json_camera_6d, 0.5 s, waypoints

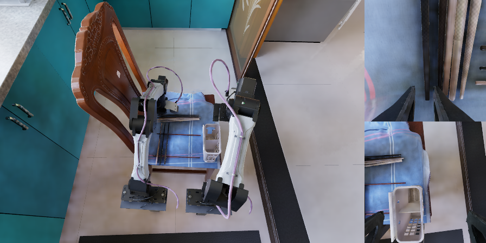R 190 -27 776, 4 4 100, 100 7 -4, 90. L -119 -51 1118, -2 49 87, -7 87 -49, 19. Camera 970, 0 -50 -87
{"right": {"position": [0.190, -0.027, 0.776], "rotation": [0.074, -0.997, 0.039, 0.997, 0.072, -0.040], "gripper": 0.090}, "left": {"position": [-0.119, -0.051, 1.118], "rotation": [0.998, 0.067, -0.014, -0.065, 0.869, -0.490], "gripper": 0.019}}

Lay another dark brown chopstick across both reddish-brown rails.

{"right": {"position": [0.190, -0.027, 0.776], "rotation": [0.074, -0.997, 0.038, 0.997, 0.072, -0.040], "gripper": 0.090}, "left": {"position": [-0.117, -0.044, 1.130], "rotation": [0.998, 0.057, -0.033, -0.066, 0.861, -0.504], "gripper": 0.020}}
